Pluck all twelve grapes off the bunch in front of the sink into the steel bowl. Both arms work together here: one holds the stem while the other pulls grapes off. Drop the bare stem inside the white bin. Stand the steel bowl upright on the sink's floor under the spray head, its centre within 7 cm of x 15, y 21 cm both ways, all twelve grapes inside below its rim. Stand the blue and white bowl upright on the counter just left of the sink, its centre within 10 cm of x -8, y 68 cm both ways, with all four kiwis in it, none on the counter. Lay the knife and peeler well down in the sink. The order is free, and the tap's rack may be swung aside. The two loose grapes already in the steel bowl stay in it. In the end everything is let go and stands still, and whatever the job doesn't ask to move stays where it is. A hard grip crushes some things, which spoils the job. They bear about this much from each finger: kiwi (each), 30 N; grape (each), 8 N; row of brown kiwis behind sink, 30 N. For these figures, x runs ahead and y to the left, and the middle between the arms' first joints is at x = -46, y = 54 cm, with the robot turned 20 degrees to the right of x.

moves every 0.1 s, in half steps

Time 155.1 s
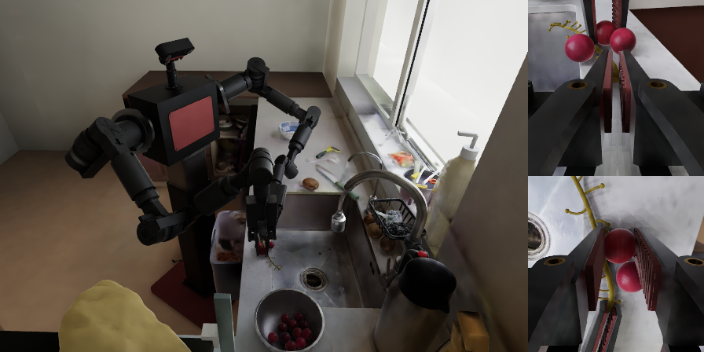C535 R502703429500600500400500492022e438658415 L503702445479528406402500522005e561654597

R485498496
R491500497
R488492496
R485482496
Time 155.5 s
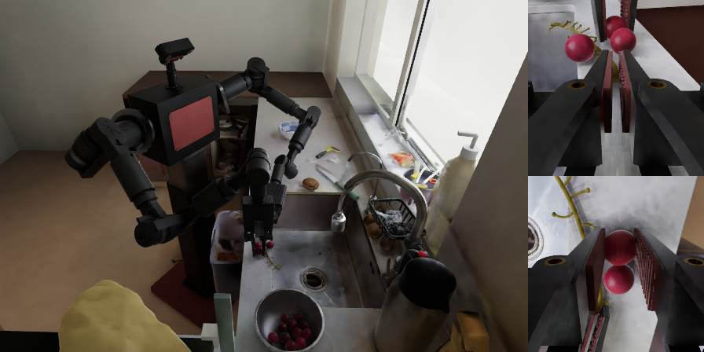C535 R498702428499600500400499492022e437659414 L502702445479528406402500522005e561654597

R489484495e495488482
R498482497e499484484
R499478498
R500486500
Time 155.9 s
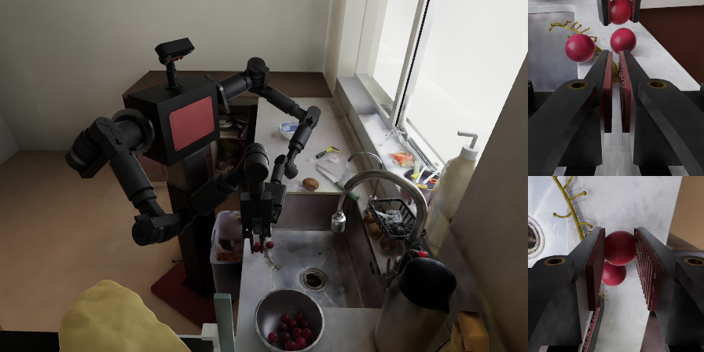C535 R498699427500600500400500492022e437656412 L502702445479528406402500522005e561654597

R500496500
hold
hold
R519490475498502494500e501494494
R565468410493510483500e501480484
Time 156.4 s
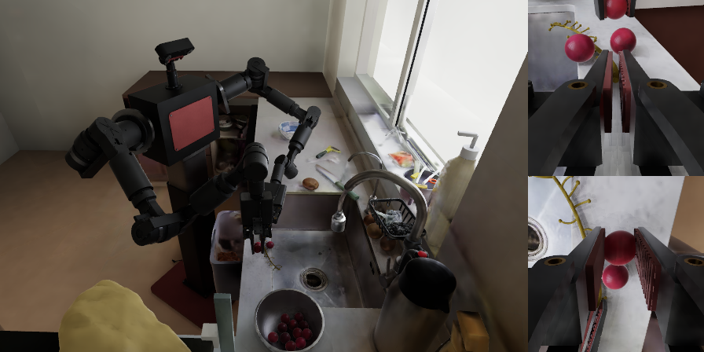C535 R501697423502600499400502493022e437655411 L502702445479528406402500522005e561654597

R599440333487518470500e504464473
R598418281481522465500e502456467
R569418281478522471500e500458468
R534440344483516482500e501468477
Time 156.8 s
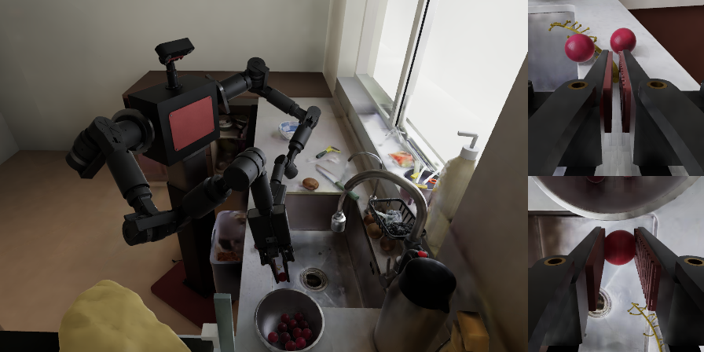C535 R517683384522596484403523503022e438648406 L502702445479528406402500522005e561654597

R510472433493508493500e500486490
R500494486
hold
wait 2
R508528487501502497500e495516503
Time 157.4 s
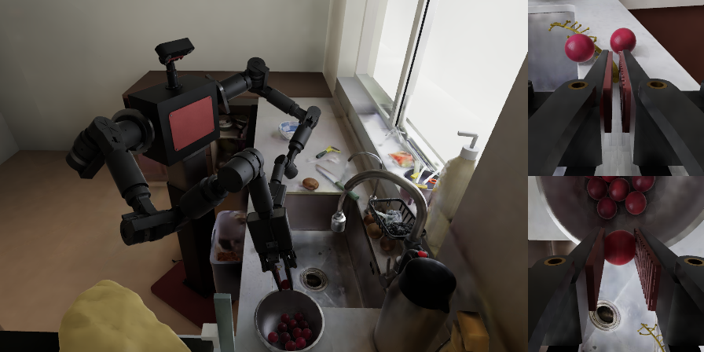C535 R518681378524595482403525505022e437647405 L502702445479528406402500522005e561654597

R521578459498504494500e481550508
R519592453495504493500e475556510
R505554475e485532506
R498516494
